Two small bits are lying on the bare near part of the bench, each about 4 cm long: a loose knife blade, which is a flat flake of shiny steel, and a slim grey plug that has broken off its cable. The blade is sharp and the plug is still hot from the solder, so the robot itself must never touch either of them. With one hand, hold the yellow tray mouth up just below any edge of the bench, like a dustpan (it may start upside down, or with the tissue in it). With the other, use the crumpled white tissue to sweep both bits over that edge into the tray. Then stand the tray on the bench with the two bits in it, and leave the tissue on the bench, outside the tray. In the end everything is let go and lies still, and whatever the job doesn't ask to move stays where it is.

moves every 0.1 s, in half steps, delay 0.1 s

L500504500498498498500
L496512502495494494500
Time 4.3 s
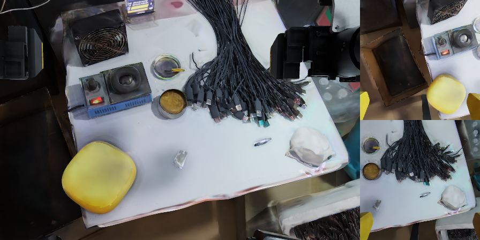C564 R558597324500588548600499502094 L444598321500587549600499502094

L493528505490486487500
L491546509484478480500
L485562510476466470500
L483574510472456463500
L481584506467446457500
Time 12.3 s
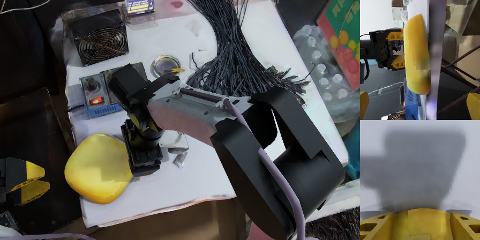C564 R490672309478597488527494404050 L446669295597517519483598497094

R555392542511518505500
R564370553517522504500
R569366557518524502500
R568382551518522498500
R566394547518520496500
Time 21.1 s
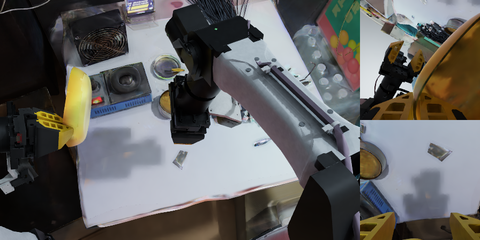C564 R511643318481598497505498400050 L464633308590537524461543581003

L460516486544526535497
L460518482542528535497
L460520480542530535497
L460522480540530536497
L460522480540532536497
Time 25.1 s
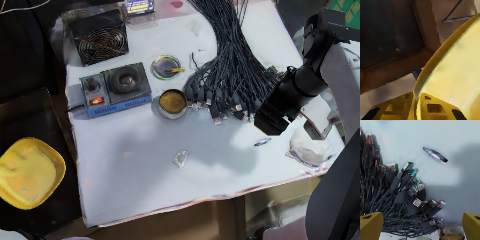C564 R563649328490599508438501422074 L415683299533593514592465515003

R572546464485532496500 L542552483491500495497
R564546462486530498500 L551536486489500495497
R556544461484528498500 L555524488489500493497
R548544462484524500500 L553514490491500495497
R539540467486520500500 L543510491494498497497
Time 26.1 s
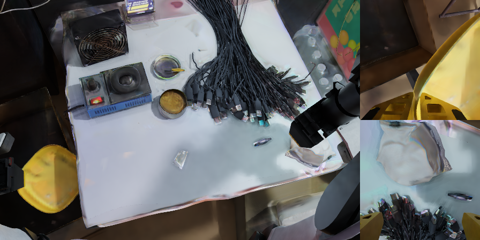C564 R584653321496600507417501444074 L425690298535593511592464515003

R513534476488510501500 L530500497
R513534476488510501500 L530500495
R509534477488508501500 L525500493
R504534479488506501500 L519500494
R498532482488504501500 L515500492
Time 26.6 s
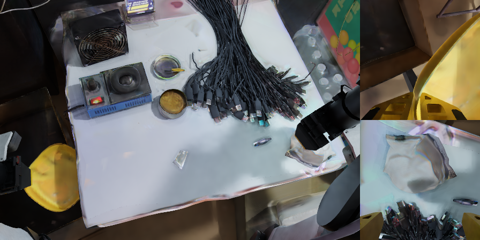C564 R587654319497600507415501447074 L429690299535593511592463515003

R496532482488504503500 L513502492
R496532484488504503500 L513502492
R496532484488504503500 L513502492
R498526486490504501500 L509500493
R499514492 L504500496
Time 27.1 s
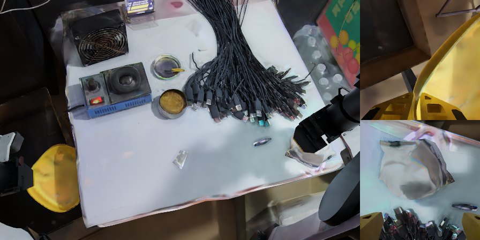C564 R587657318495600504414498448074 L430690299535593511592463516003

R500504496
R500502498
hold
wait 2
R500518500
R504534500
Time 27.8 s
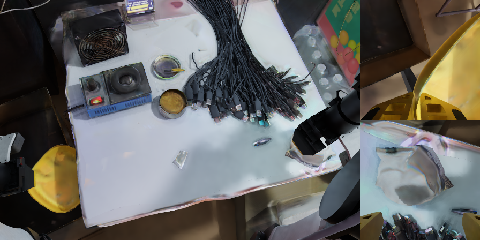C564 R587658317496600502414498450074 L431690298535593511592463516003

R502544496
R501544494
R501542494
R502542496
R501526494
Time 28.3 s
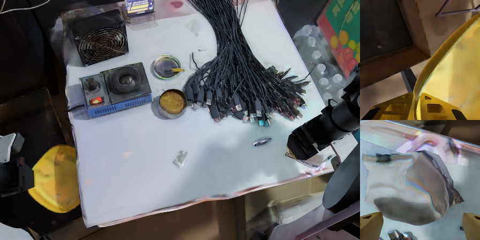C564 R587667318496600503414498450074 L431690298535593511592463516003

R501512494
R502500498500498500495
R502498500502498500495
R502498500500498500494
R502498500500498500494
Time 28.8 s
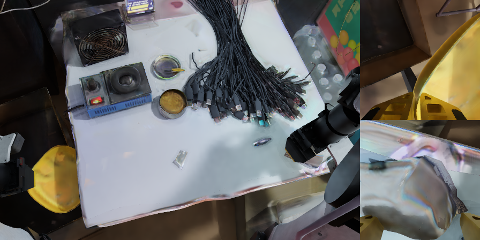C564 R587670317496600502413497450069 L430690298535593510592464516003

R502498500500498500494
R502498500500498500494
R502498500500498500494
R502498502500498500494
R502498502502500500494
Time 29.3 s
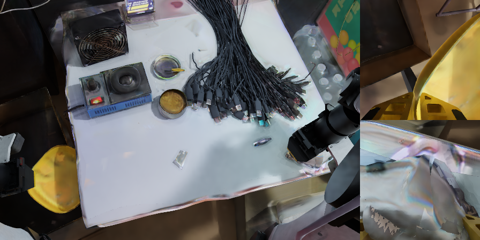C564 R587670317496600502414497449059 L430690298535593510592464516003

R502498502502500500494
R500498502500500500494
R498498502500500500494
R500498504502500500494
R500498504502500500494
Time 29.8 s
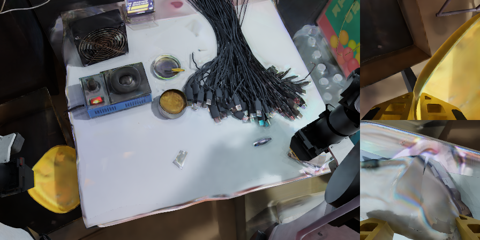C564 R587670317496600502414497449048 L430690298535593510592464516003

R498498502500500500494
R498498502500500500494
R500498504502500500494
R500498504502500500494
R500498502502500500494
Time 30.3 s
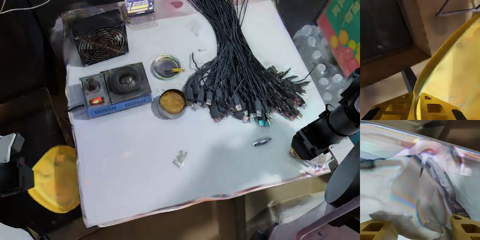C564 R587670316496600502414497449040 L430690298535593510592464516003

R500498504502500500494
R500498504502500500495
R500498504502500500495
R500478504502500500507
R500458502
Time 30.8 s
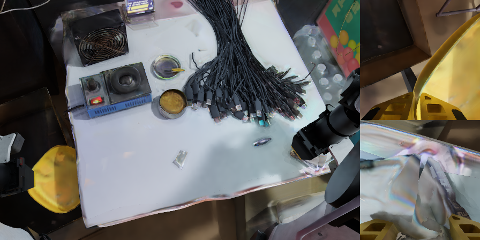C564 R587670316496600501414497449038 L430690298535593510592464516003

R503428506
R506404513508500497500
R510420521513456492500
R510452521515414492500
R505478511511378493500
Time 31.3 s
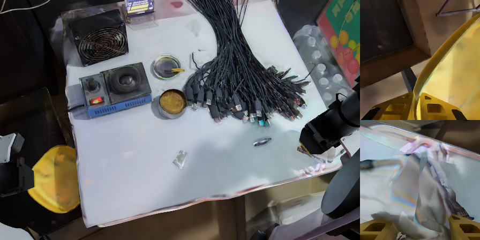C564 R587659316495600500419496442038 L430690298535593510592464516003

R501484506509360493500
R501484506509352493500
R503484506509348493500
R503484508509344493500
R503484508509344493500
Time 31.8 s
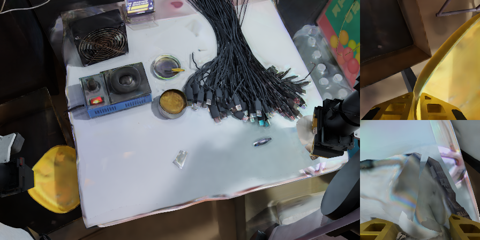C564 R587659317496600500489500401038 L430690298535593510592464516003

R503484510509344493500
R503486510511344493500
R503486510511342493500
R503486508509342493500
R501486508509342493500
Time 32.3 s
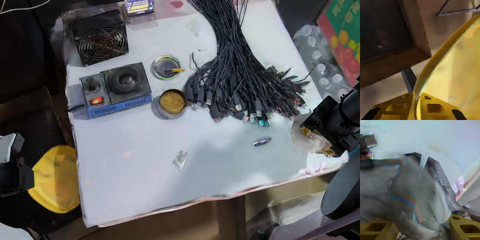C564 R586658317496600500574503433038 L430690298535593510592464516003

R501486510509342493500
R503494512505386489500
R503502512502430484500
R503518512495464474500
R499532508491482471500
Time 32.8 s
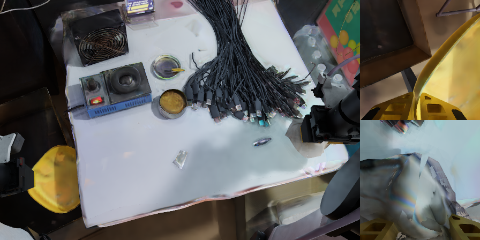C564 R587659318501600501600499499038 L430690298535593510592464516003

R496530496490492479500
R499530492488498481500
R501534492490502481500
R497536492490502483500
R497528488491504489500
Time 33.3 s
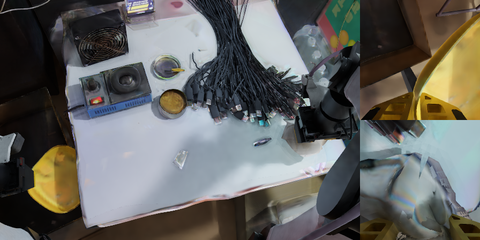C564 R587663320517599499598484507038 L430690298535593510592464516003

R499522490493504493500
R499524492496504496500
R497526492
R495530493
R495528493
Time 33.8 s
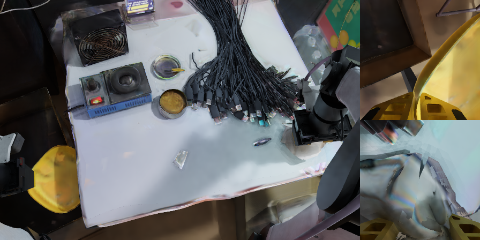C564 R588667320521598496598479507038 L430690298535593510592464516003

R495522493
R493518491
R493516491
R493516491
R493514491
R493514491
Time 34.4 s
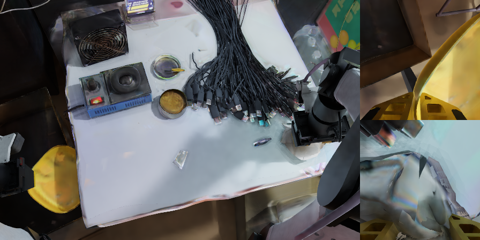C564 R588668320522598496597479507038 L430690298535593510592464516003

R493512491
R493510493
R493508495
R493508495
R493506495
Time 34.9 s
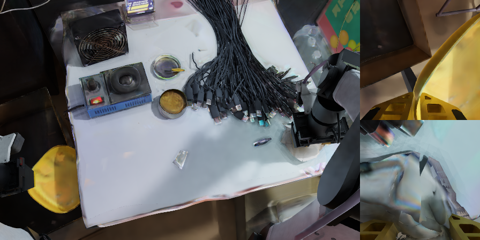C564 R588669320522598496597478506038 L430690298535593510592464516003

R493506495
R495506494
R496506496
R496504496
R496504496
R489504493494490501500
R483502490492482499500
R468500488490474499500
R454498485490468501500
R431496482493470505500
R415496482495474507500
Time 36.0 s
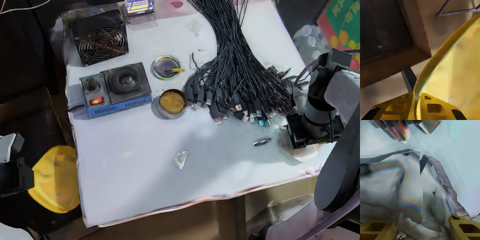C564 R585669319527596494595474515038 L430690298535593510592464516003

R404496485497480508500
R398496490501484510500
R425496495503492512500
R423496495503496512500
R413494496504496514500
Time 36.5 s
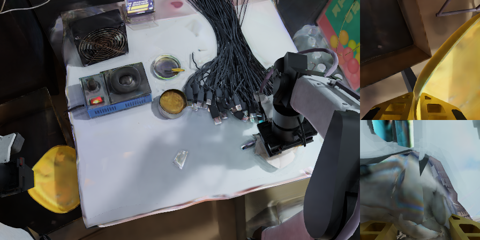C564 R571669316529595494592473529038 L430690298535593510592464516003

R421494497506496513500
R415494498506500513500
R407494497506500515500
R417492497506500515500
R413492498506502515500
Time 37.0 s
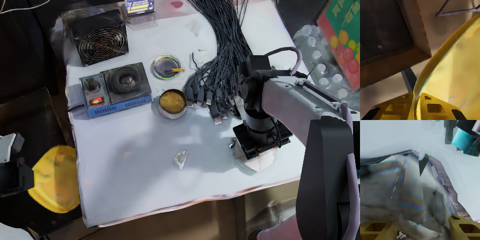C564 R558669315531595495590472534038 L430690298535593510592464516003

R405492495506504515500
R417492499506504515500
R418494501508506515500
R410494502506508515500
R422494505506506515500
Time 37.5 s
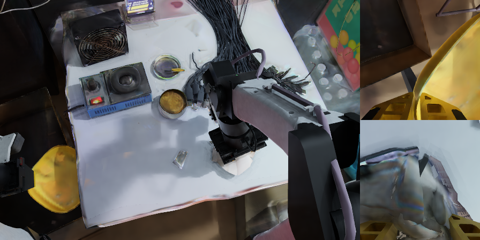C564 R545669312531595496589472535038 L430690298535593510592464516003

R414494506504506516500
R400492505504506518500
R406490507504504518500
R402490505504506520500
R392490504502506520500
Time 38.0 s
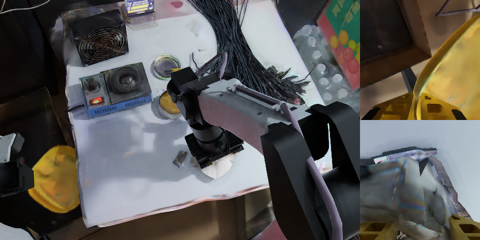C564 R534669310534594496589470535038 L430690298535593510592464516003

R404488507502506520500
R398488506504508522500
R390488503504506522500
R402488505504506520500
R400488505502506520500
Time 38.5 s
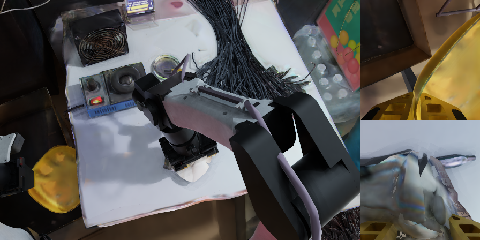C564 R521669308533594497588470536038 L430690298535593510592464516003

R392486502502506520500
R402486505502504520500
R398486504502506520500
R391486500502506518500
R404486503504504518500
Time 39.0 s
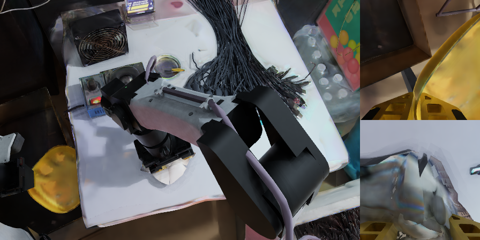C564 R508669307533594497589470535038 L430690298535593510592464516003

R400486501504504518500
R393486500502504518500
R406486503502504518500
R401486499502504518500
R391484498502504518500
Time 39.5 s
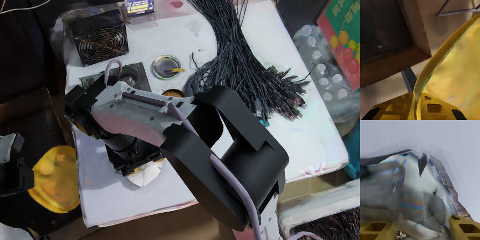C564 R495669305532595497589470535038 L430690298535593510592464516003

R403486499502502516500
R403486499502504516500
R401486497502504516500
R399486497502504516500
R403486497502502516500
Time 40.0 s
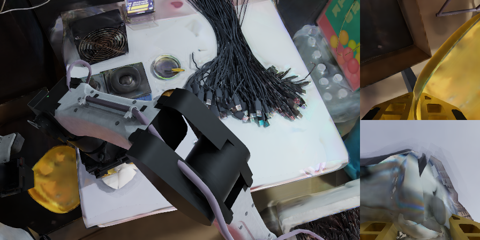C564 R482669304532595497589470535038 L430690298535593510592464516003

R409486496502502516500
R413486498502502516500
R431488498502502516500
R450488502502502514500
R468466504502502514500
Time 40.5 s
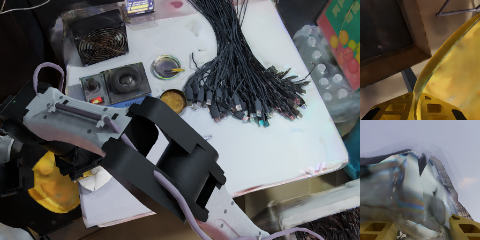C564 R471670303531595498589471535038 L430690298535593510592464516003

R476444505502502514500
R493428509501502528500
R510418517501504540500
R522414518502502548500
R527418525502502552500
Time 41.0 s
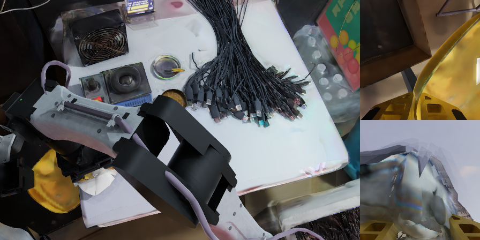C564 R473666301524597494592480533038 L430690298535593510592464516003

R514440517502498538500
R501458508501496522500
R487472508504494516500
R485476510506496513500
R500500500500500500500
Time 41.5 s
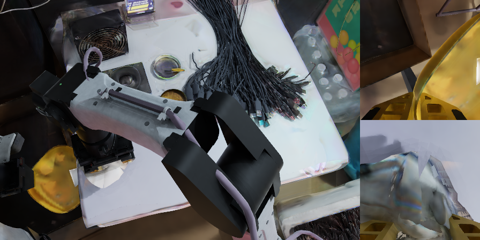C564 R478662303510599492595493531038 L430690298535593510592464516003

R500500500
R498498504
R495492507
R493488509
R491486509503500506500
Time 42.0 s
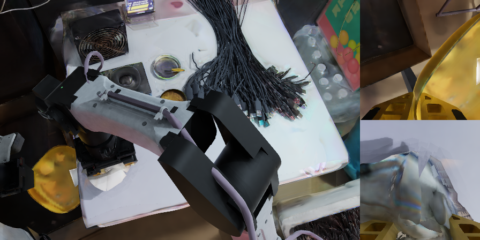C564 R479663302512599490595492531038 L430690298535593510592464516003

R491486511503500506500
R491486511505500506500
R491486509505500506500
R491486509505500506500
R491486507503500506500
R491488507
R491488507
R491488507
R493490505
R496492502
R498494502
R498494502
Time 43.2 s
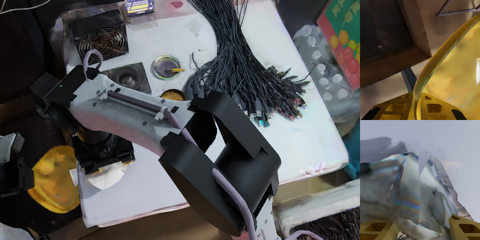C564 R478663302511599491595493531038 L430690298535593510592464516003

R498494502
R498494502
R500496502
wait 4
R525500503
R545498507502500502500
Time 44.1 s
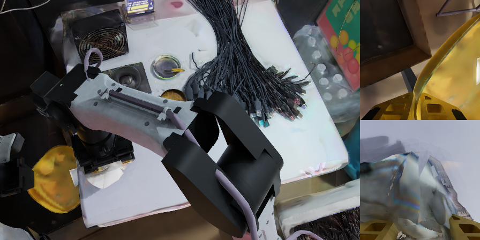C564 R478662303509599492595494531038 L430690298535593510592464516003

R575500507
R593504503500498498500
R597510501
R599512501498496496500
R599512499498496496500
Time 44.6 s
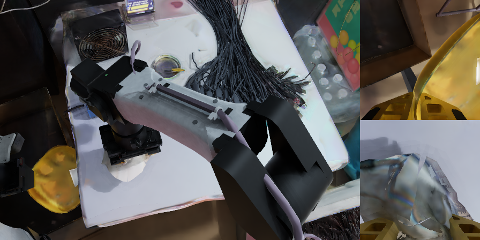C564 R491659306504600494596498529038 L430690298535593510592464516003

R600512499498494496500
R572514496497494494500
R572516494497492494500
R580520493497494492500
R598518495495496493500
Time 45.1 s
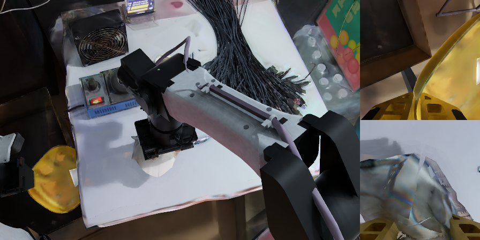C564 R506658309501600496596500528038 L430690298535593510592464516003

R572516494495494493500
R572518494495492493500
R581520491495494493500
R598520491495496493500
R571518490495494493500
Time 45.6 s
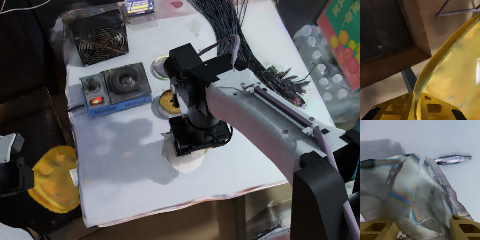C564 R521658311500600496596500526038 L430690298535593510592464516003

R569520488493492493500
R577522487491492493500
R593522489491494493500
R567520486493492493500
R567520484491490493500
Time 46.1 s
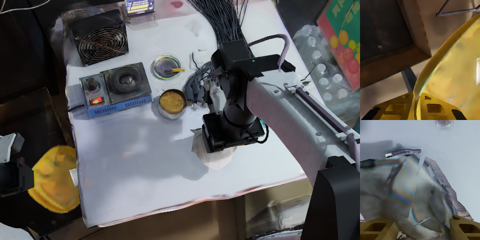C564 R536658313501600497597500525038 L430690298535593510592464516003

R573520486491492495500
R589520488491494495500
R564520483491492495500
R562520483489490495500
R569520484490492497500
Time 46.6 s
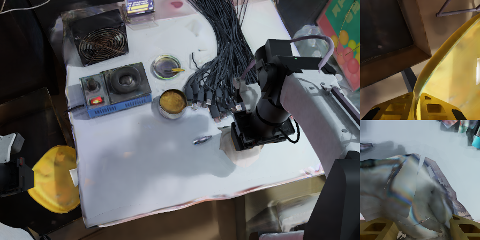C564 R551658314502600498597499525038 L430690298535593510592464516003

R585520488490494497500
R559520491490492497500
R560520495490492497500
R563518503492492499500
R569516504492494499500
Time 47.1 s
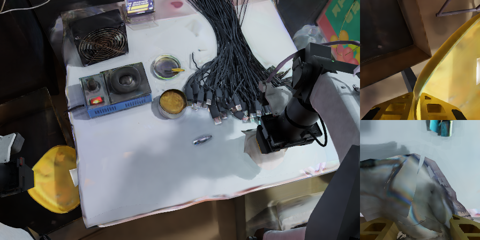C564 R565659314502600497597499524038 L430690298535593510592464516003

R557516502492492499500
R536516498492492499500
R530516499492494501500
R528516499490496501500
R528518499490498501500
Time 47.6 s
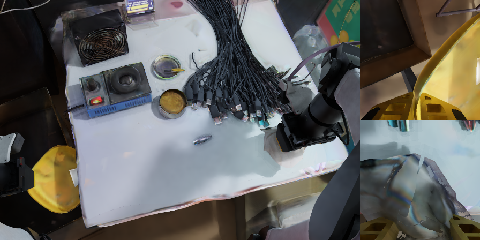C564 R574658315502600498597498525038 L430690298535593510592464516003

R524518497490498501500
R519518494490498501500
R520518496492498501500
R519518494492498501500
R520518496490498501500
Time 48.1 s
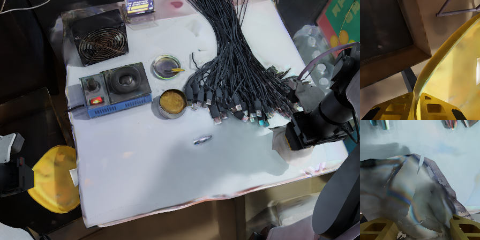C564 R579658316502600498597498525038 L430690298535593510592464516003

R514518496490498501500
R507518495490498501500
R503518494490498501500
R501518494490498501500
R501516492492500501500
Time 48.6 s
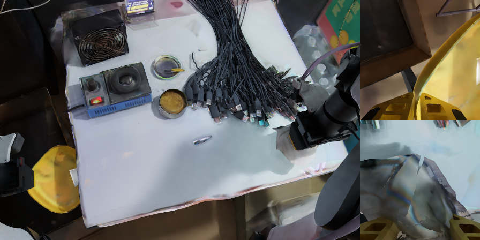C564 R581659316502600496597499526038 L430690298535593510592464516003

R501508494
R500504496
R500504496
R498502498
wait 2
R476500503500504496500
R454500503499508492500
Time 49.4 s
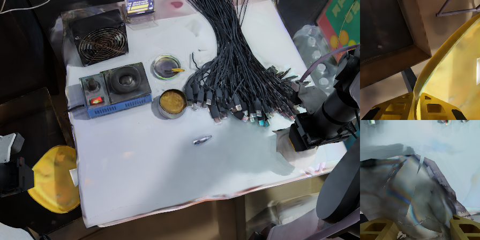C564 R581661316503600494597499526038 L430690298535593510592464516003

R428500502499514488500
R413500498500518486500
R415494498502524482500
R417492499504528481500
R417494497502530480500
